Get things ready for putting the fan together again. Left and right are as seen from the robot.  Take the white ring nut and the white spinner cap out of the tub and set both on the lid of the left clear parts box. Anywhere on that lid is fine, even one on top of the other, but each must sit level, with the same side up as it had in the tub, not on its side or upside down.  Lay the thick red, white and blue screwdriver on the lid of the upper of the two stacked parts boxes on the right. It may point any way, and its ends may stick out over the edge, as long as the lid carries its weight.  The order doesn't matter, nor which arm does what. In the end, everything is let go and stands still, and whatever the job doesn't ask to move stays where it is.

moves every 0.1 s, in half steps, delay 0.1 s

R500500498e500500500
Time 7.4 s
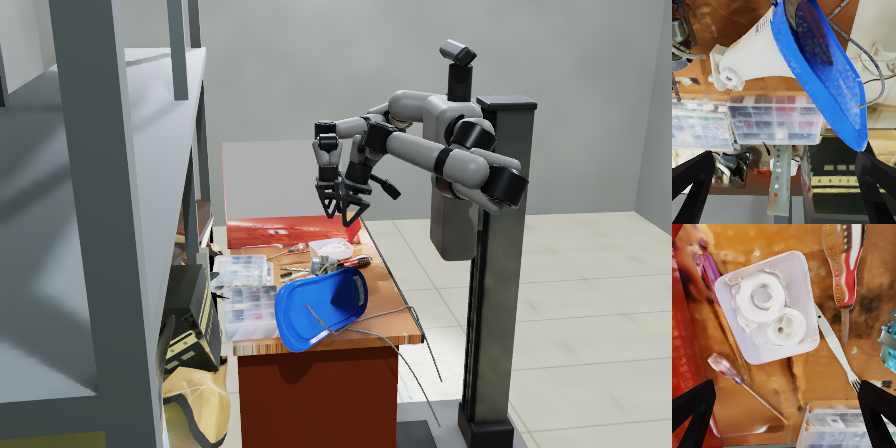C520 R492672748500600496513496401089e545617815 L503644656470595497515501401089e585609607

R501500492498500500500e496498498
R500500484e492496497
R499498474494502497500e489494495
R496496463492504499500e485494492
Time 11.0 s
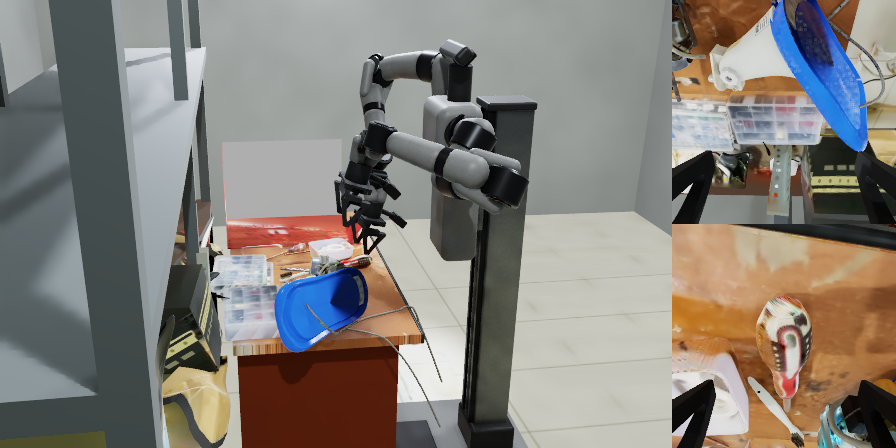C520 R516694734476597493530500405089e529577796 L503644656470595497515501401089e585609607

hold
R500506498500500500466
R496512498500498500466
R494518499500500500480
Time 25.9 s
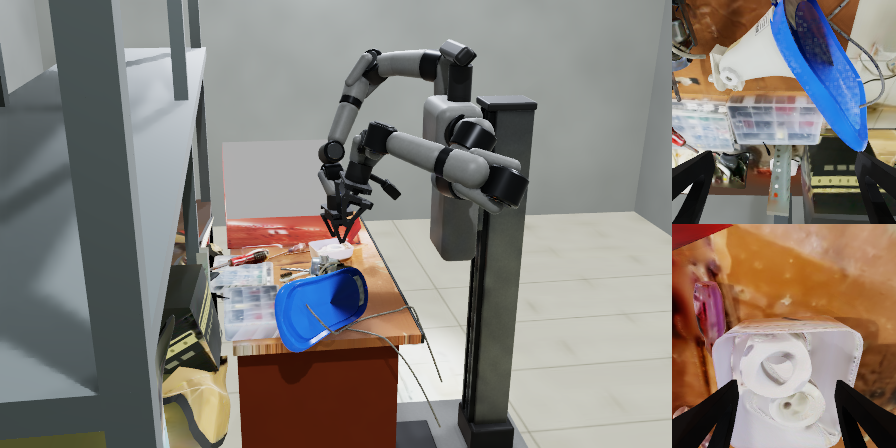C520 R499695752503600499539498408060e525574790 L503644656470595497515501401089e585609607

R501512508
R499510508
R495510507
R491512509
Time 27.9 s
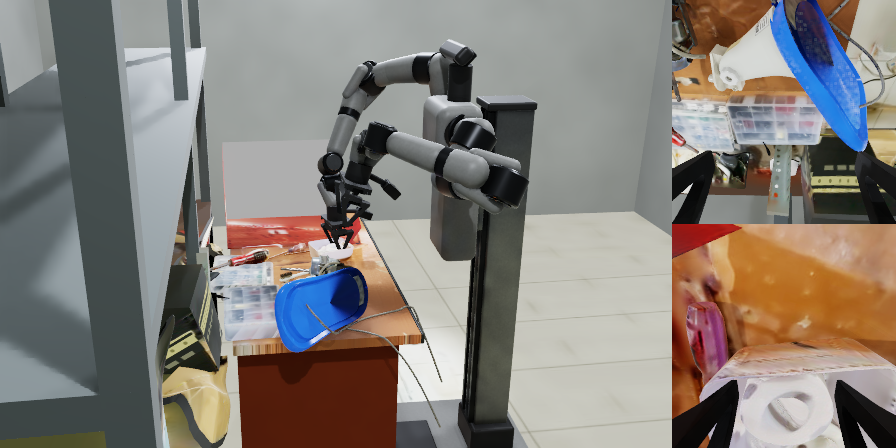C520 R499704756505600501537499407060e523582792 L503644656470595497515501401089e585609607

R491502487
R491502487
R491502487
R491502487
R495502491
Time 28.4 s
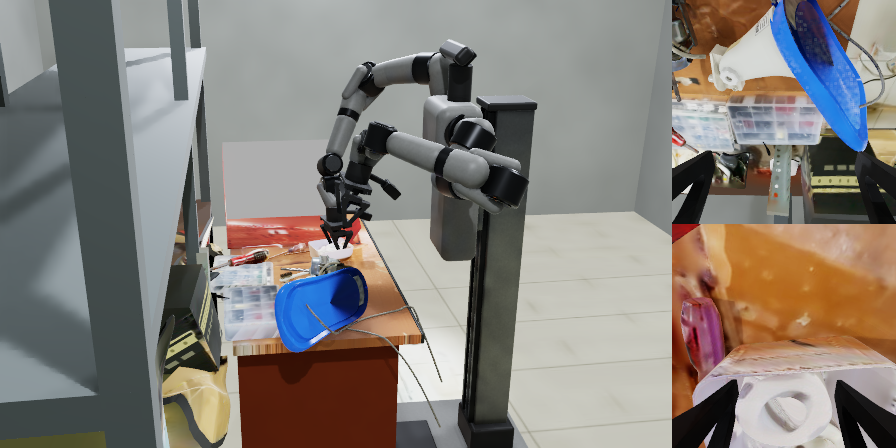C520 R499704755504600501539499408060e522583791 L503644656470595497515501401089e585609607

hold
hold
hold
hold
R498500500500502502460
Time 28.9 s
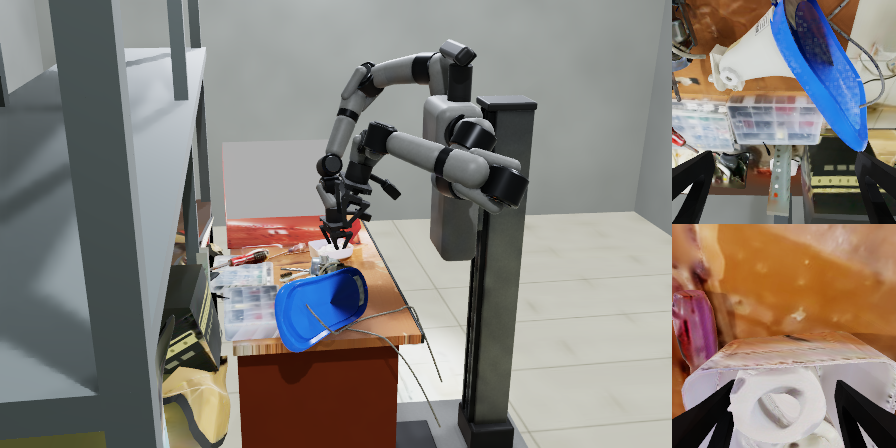C520 R498705754504600501539499408060e522583791 L503644656470595497515501401089e585609607

R498500500500502500460
R502500500500500500460
R502500500500500500460
R502500500500500500460
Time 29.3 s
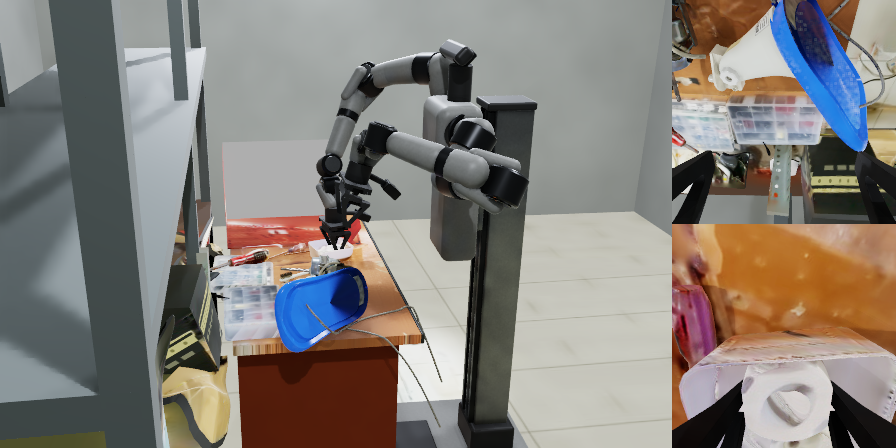C520 R498705754503600501539499408047e523581791 L503644656470595497515501401089e585609607

R502452502
R502404502
R489374491500518502490
R475378493504538504490
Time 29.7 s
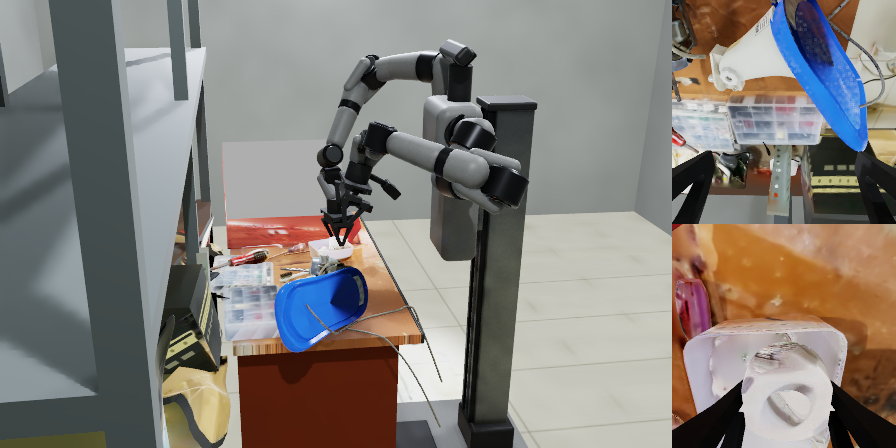C520 R499691751505600500536499407047e526574791 L503644656470595497515501401089e585609607

R470390466502542502490
R468402446500542502490
R477444469500524502490
R493480493500508502490
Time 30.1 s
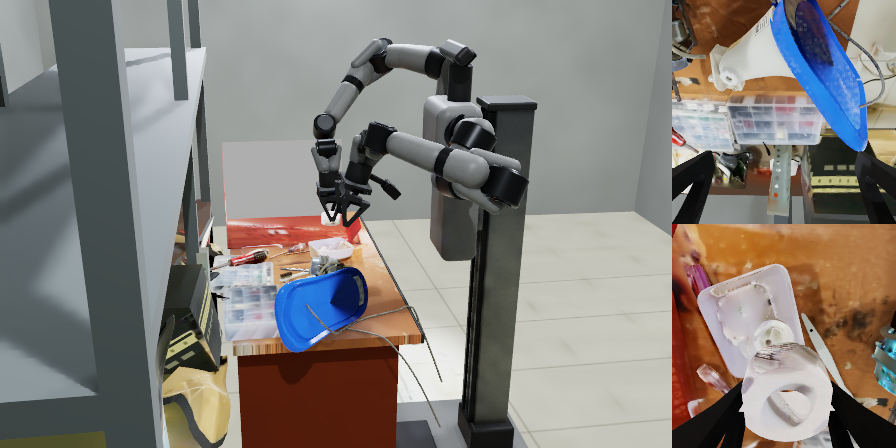C520 R493672742504600499512498401047e531565791 L503644656470595497515501401089e585609607

R503502508
R503504510
R501502508
R501502508
R501500508
R501500506
R500500504
hold
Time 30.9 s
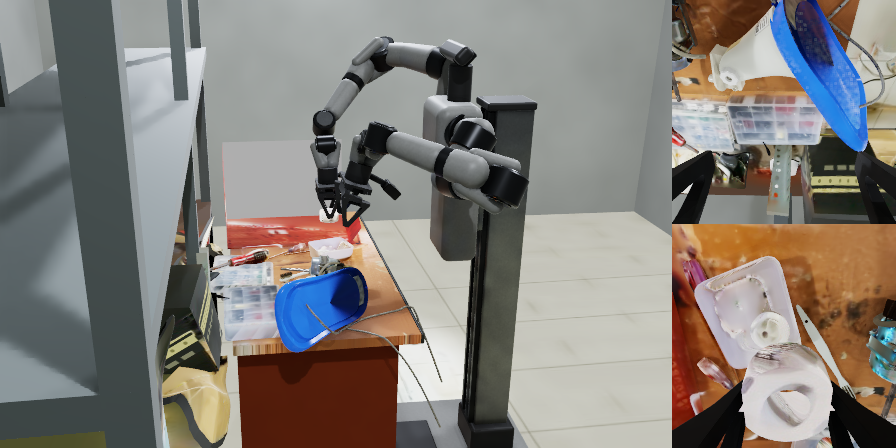C520 R493672743504600500512499401047e531565791 L503644656470595497515501401089e585609607

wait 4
R490502497502500502490e494502495
R467508488503500506490e479510488
R433514468507502513490e459522471
R398520438508502519490e437534453
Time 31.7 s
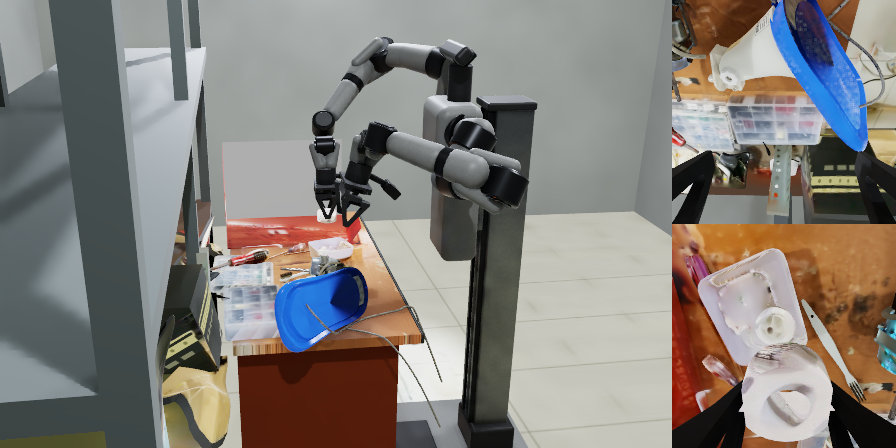C520 R487674744499600503507503400047e528567789 L503644656470595497515501401089e585609607

R385524400503502523490e421548433
R381530376501506522490e418562420
R386532352498510522490e420576408
R399530327494516519490e427584395
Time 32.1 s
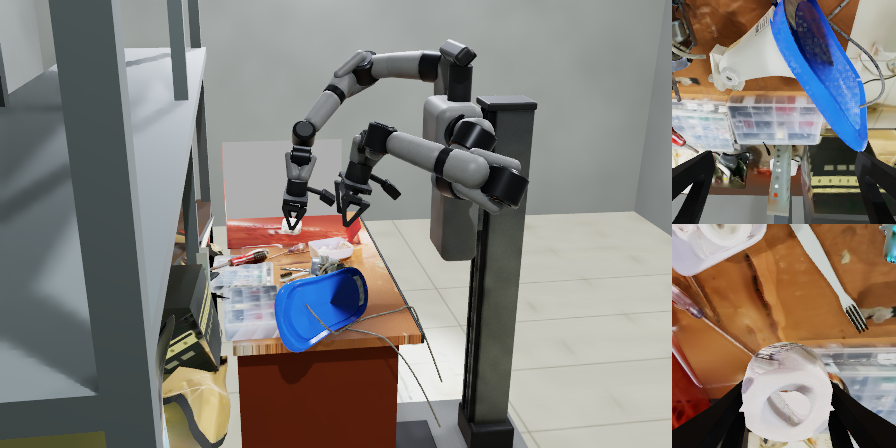C520 R460678725482598506497506400047e516577777 L503644656470595497515501401089e585609607

R420532314488524513490e438590386
R447532307485530504490e453592380
R477532312482534496490e472588378
R506532324481536488490e487580382
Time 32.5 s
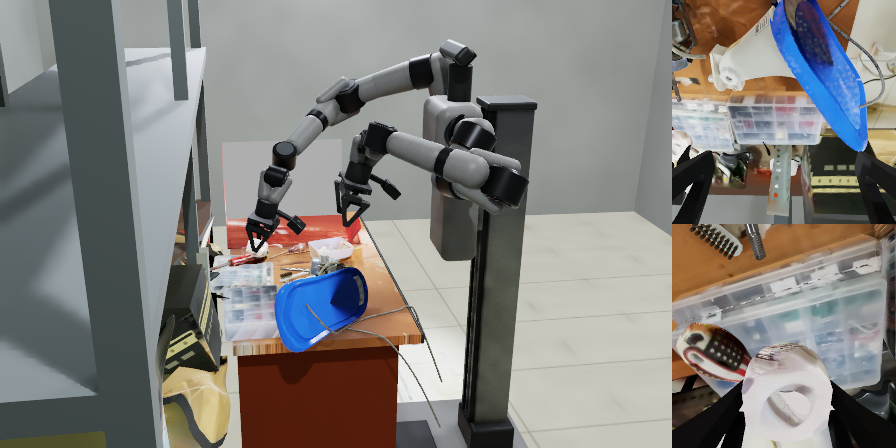C520 R444683694477597505472498404047e506593757 L503644656470595497515501401089e585609607

R530532338482538480490e499570387
R548530357485536476490e510556396
R562528378487532472490e514544409
R564522397489526473490e517532423
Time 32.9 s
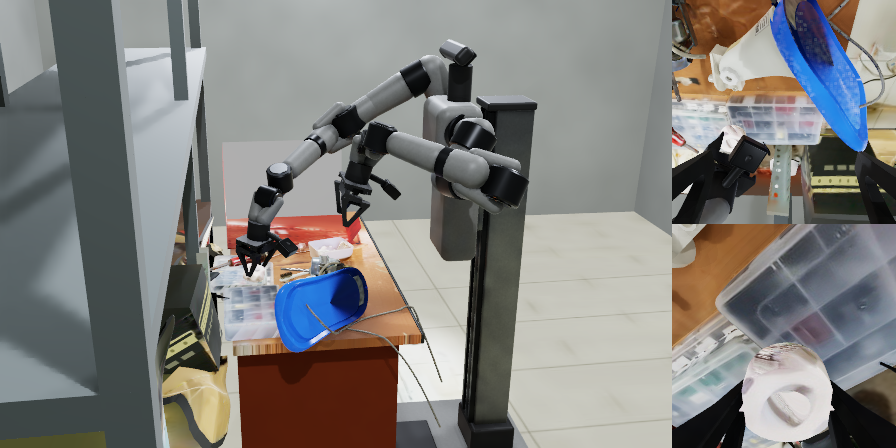C520 R450690671492600501445496416047e506605739 L503644656470595497515501401089e585609607

R557514420492518479490e515520441
R543506442493508487490e510510461
R525496461495502493490e506502479
R511492473
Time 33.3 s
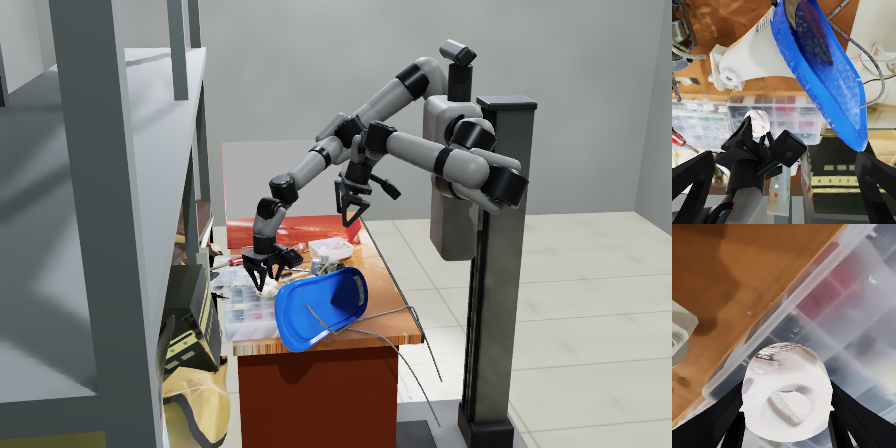C520 R456693664502600498437500422047e508609732 L503644656470595497515501401089e585609607

R509492477
R509492477
R509492475
R509492477
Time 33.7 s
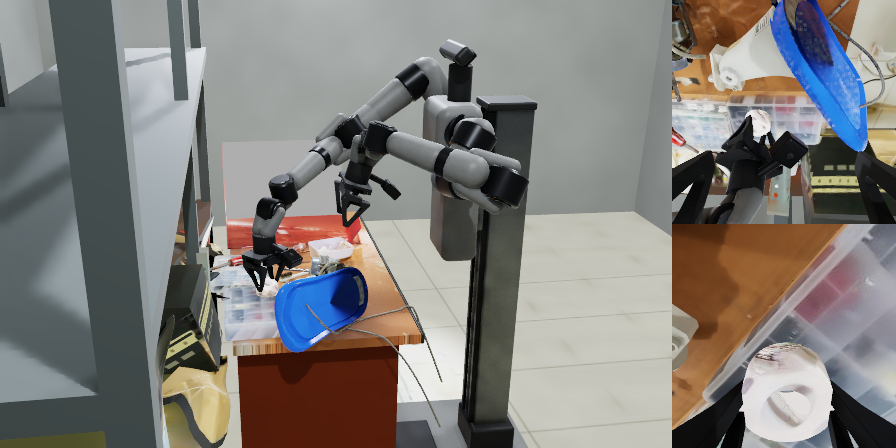C520 R456693663503600498437500423047e508609731 L503644656470595497515501401089e585609607

R508494481
R505496491
R503498494
hold
